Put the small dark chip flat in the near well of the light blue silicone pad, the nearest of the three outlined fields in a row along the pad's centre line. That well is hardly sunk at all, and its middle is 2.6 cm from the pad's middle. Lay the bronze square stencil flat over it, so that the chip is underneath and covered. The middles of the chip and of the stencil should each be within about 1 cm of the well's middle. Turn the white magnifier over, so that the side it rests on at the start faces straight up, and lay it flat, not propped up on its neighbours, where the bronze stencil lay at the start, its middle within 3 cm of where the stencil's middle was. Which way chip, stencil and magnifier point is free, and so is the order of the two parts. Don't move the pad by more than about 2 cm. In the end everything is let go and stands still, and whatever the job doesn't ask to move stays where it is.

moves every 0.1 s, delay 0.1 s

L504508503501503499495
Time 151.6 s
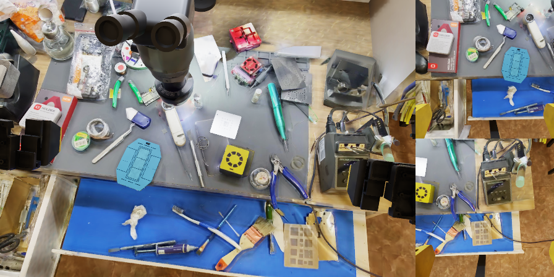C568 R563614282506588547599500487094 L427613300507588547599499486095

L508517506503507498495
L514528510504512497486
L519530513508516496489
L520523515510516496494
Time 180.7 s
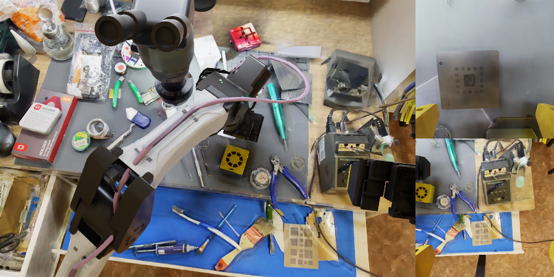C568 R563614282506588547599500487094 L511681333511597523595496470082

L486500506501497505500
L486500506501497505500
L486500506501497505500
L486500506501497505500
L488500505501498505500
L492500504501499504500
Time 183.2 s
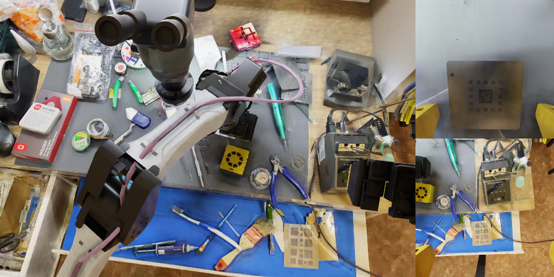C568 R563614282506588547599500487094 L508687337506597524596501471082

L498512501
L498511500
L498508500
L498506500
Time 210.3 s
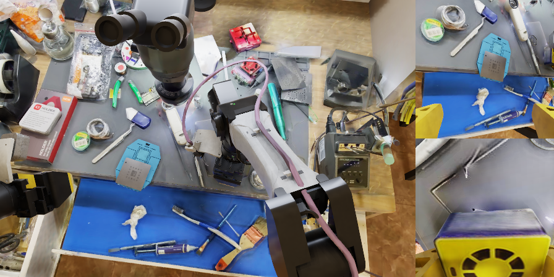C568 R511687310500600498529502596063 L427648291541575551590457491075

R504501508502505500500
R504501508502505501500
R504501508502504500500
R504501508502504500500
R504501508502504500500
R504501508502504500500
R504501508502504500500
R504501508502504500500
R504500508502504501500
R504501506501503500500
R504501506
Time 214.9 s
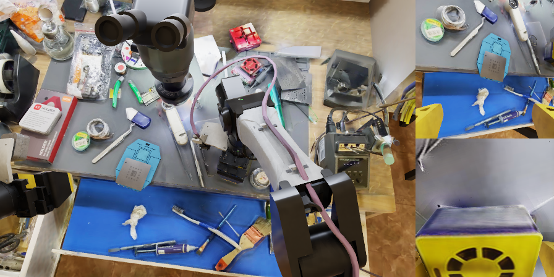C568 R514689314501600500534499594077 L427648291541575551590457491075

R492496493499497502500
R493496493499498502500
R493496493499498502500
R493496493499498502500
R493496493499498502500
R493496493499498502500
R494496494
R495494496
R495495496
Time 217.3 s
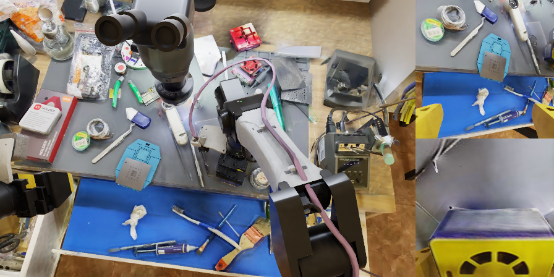C568 R513689313500600499533501594077 L427648291542575551590457491075

R500497501
R500498501
R500499502
R500499502
R500496502
R500493502
R500487502500500500508
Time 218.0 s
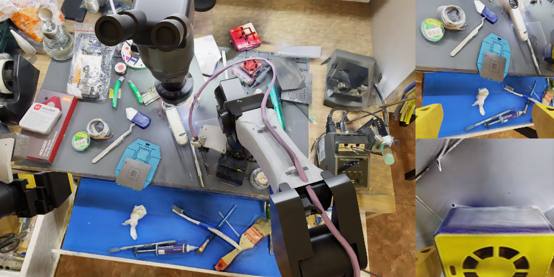C568 R513688312500600498533502594077 L427648291542575551590457491075

R500482503501500500508
R499477505502500500510
R499476504502500500506
R498472503503502502500
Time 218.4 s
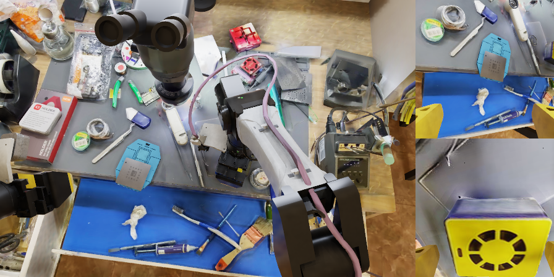C568 R513683312500600498533502594090 L427648291541575551590457491075

R497469502504504503500
R493467500507507506500
R490465500509510508500
R486473498511514511493
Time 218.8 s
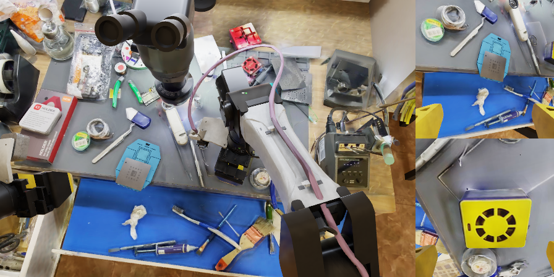C568 R512673312495600504536498593090 L427648291541575551590457491075

R483484497512517513493
R479494498513519515487
R476496503515520516491
R474495508517521517488
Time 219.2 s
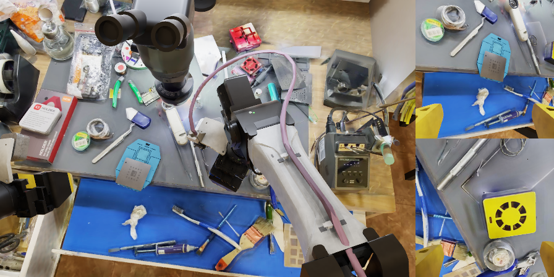C568 R508670305486598513549495587075 L427648291541575551590457491075

R473492512519522518492
R473491516520522518488
R474491518520522519491
R473493522520522519489
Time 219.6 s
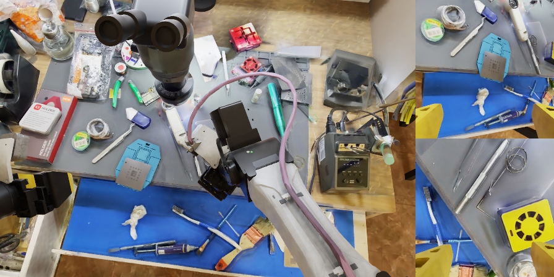C568 R501670302477593530564492576060 L427648291541575551590457491075

R474495525520523519493
R475498532520522518492
R476500537520522517495
R478501541520521517494
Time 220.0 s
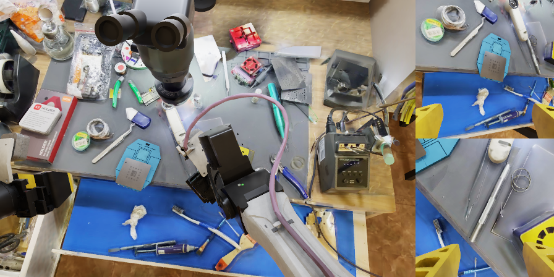C568 R494672304470584545577493564049 L427648291541575551590457491075

R480505542519521516500
R483510540517519514494
R486510536515518513500
R488505533514516512500
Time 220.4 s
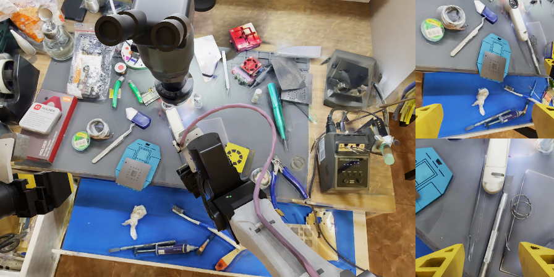C568 R489677310469575558585495552042 L427648291541575551590457491075

R492499528512512509500
R494498525511511508500
R496500522510510507500
R496504519509510507500
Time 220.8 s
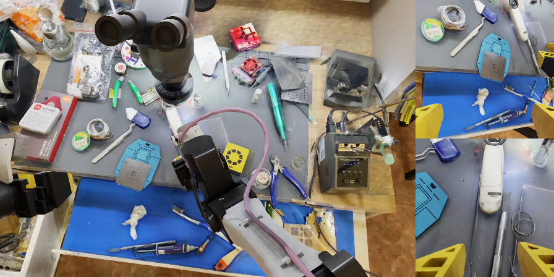C568 R486677315468568566589497545042 L427648291541575551590457491075

R496507518507509506500
R496507518507509506500
R496505518508509506500
R497503516507508505500
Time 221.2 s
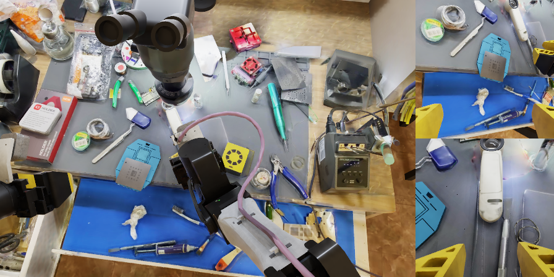C568 R485679317469565569591499542042 L427648291541575551590457491075

R499501514506507504500
R501500512505506503500
R501501511505506503500
R501502510504505502500
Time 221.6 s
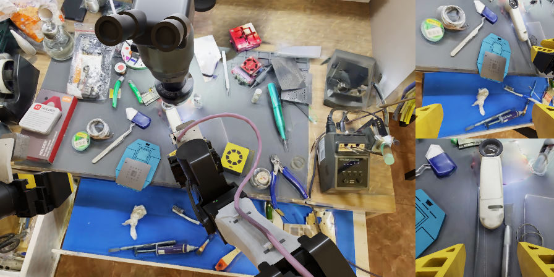C568 R484679318469563571592500540042 L427648291541575551590457491075

R501502510504505502500
R502503509504505502500
R501503509504505502500
R501503509503505502500
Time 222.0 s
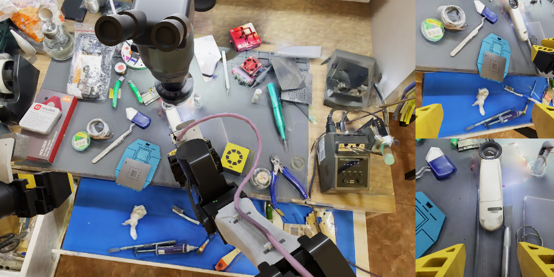C568 R484678318469563572592500540042 L427648291541575551590457491075

R501504509503505502500
R502504509503504502500
R502504509503504502500
R502504509503504502500
R502504509503504502500
R502504509503504502500
R502504509503504502500
R502503508503504501500
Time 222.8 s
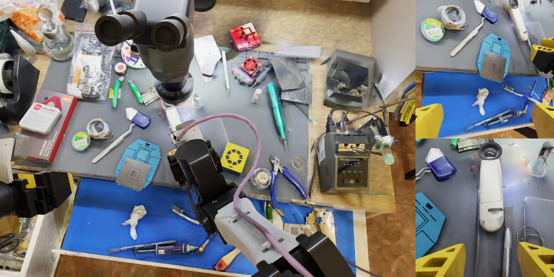C568 R484679318469562572592500539042 L427648291541575551590457491075

R502499507503504501500
R501496505503503501500
R501496504502502501500
R501497503
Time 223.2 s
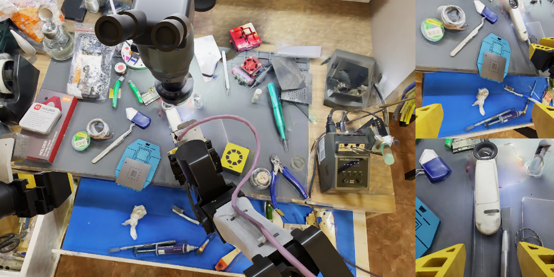C568 R484680319471561574593500537042 L427648291541575551590457491075

R501498503
R500498503
R500498503
R500498503
R500498503
R499500505
R498501507
R495504512
R492503516
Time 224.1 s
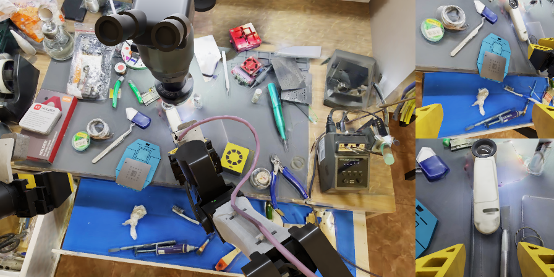C568 R484682320472562573593500536042 L427648291541575551590457491075

R490501520503501502500
R490500519503501502500
R493498515503501502500
R494497513
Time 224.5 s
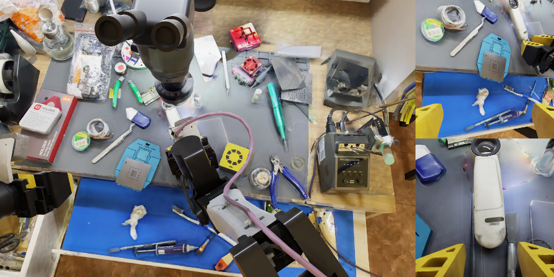C568 R482686324472562573593500536042 L427648291541575551590457491075

R495496512
R494497513
R495498513
R496497511
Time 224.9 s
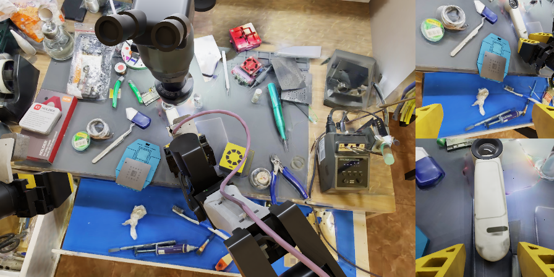C568 R481686326472561574593500536042 L427648291541575551590457491075

R496499510
R495500510
R496500509
R497500506
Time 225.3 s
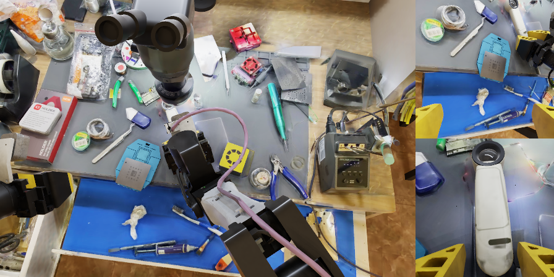C568 R479687328472560574593500536042 L427648291541575551590457491075

R498499504
R499499503
R499499503
R498499503
R499499503
R499499503
R499499503
R499499503
R499499503
R499499503
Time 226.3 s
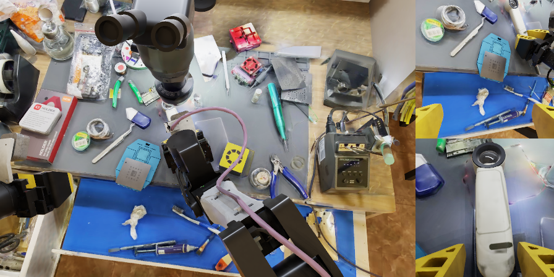C568 R479687328472560575593500536042 L427648291541575551590457491075

R499499503
R499499502
hold
hold
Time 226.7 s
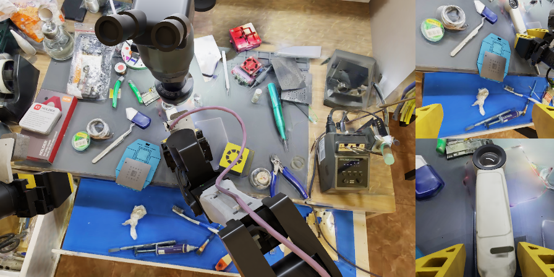C568 R479687329471560575593500536042 L427648291541575551590457491075

hold
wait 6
R500500499500499499475
R500500499500499499475
R500500499500499500487
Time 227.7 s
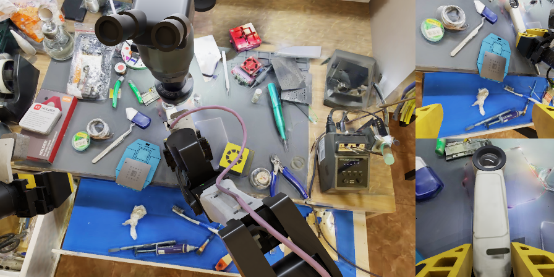C568 R479687329472560575594500535029 L427648291541575551590457491075

R500499499500499500490
R500499499500499500490
R500499499500499499490
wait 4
R500498499500500500490
R500496499501500500490
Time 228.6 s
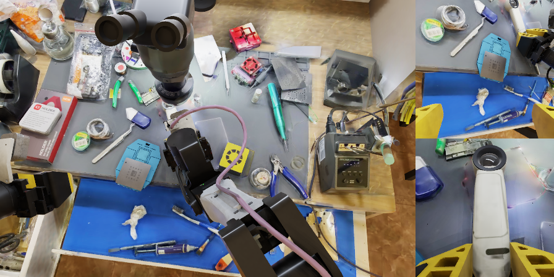C568 R479687329471560575593500536028 L427648291541575551590457491075

R500493498503500501490
R501490497505500502490
R502487495506500502490
R502483493506500503490
R503479490505500502490
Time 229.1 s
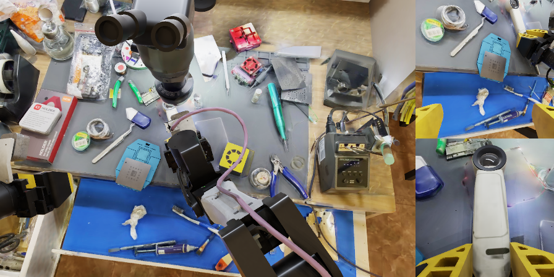C568 R480687328471559576593500536028 L427648291541575551590457491075

R503475488505500502490
R503473487505500502490
R503471486505500502490
R506472484504501504490
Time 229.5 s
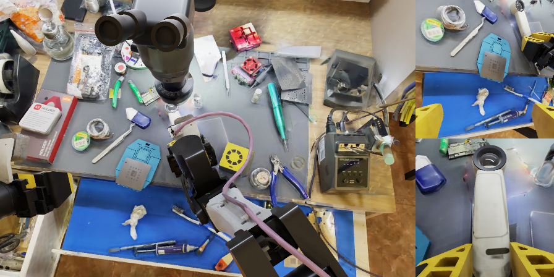C568 R482684325471558576593500536028 L427648291541575551590457491075

R507473481502501505490
R509474477500502507490
R510473474499503510490
R511473472498504512490
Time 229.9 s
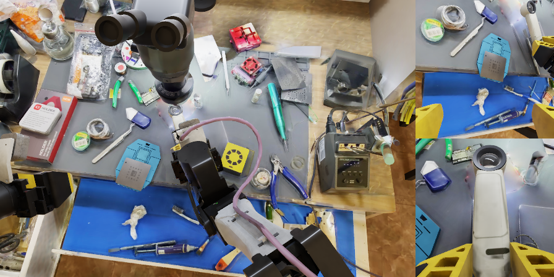C568 R485677319470557577594503535028 L427648291541575551590457491075

R511475471497504513490
R511476472497503514490
R511477472497503514490
R512479475495504515490
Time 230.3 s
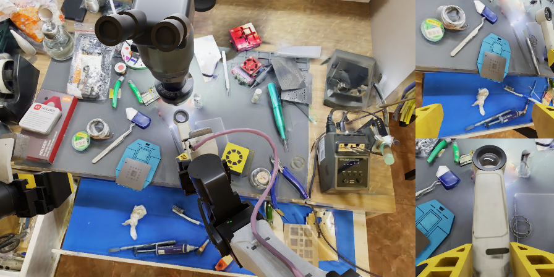C568 R489670310465556576593513533028 L427648291541575551590457491075

R513480479494505517490
R512483484492506521490 L506500501499499497500
R510488486490506524490 L513500501498499494500
R508490487489506526490 L525500503496497488500
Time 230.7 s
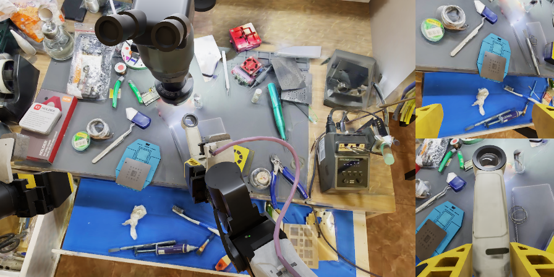C568 R493664306461554574592531526028 L427648292542575551589456492075

R506489487489506528490 L536500503494496483500
R505487488490506529490 L542499504493495479500
R505485489490506529490 L543497505493493477500
R504483491490506529490 L542496506493492476500
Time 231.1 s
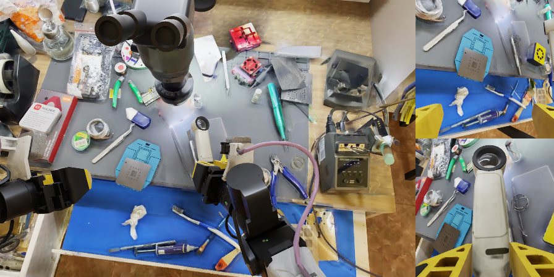C568 R497663303454553571583554514028 L439649292553571547581442497075

R504481492491505529490 L542495507493491476500
R504480491492505530490 L542494509494491476500
R504481491492505530490 L542493510494491476500
R503480491492505530490 L541492511494491476500
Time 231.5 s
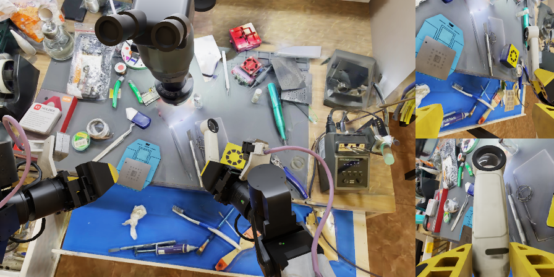C568 R500661301446549569567574499028 L453650292564562545567426508075

R503477492493505530490 L540491512494491476500
R503476492494505530490 L540490512495491476500
R504476492494505529490 L541489512495491476500
R504476493494505529490 L541487513496491476500
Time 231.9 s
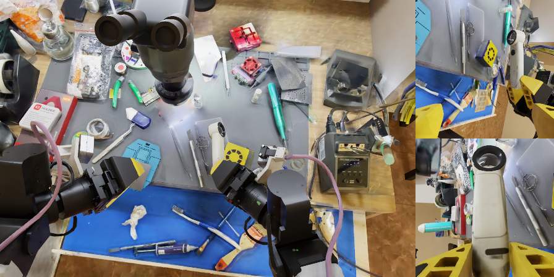C568 R503658300440542568545588486028 L466651293574552543549415519075

R504476493494505529490 L540485516496490476500
R504476493494505528490 L536486518497489477500
R503477493495504525490 L531488517497489480500
R502478494497503522490 L525486516499489482500
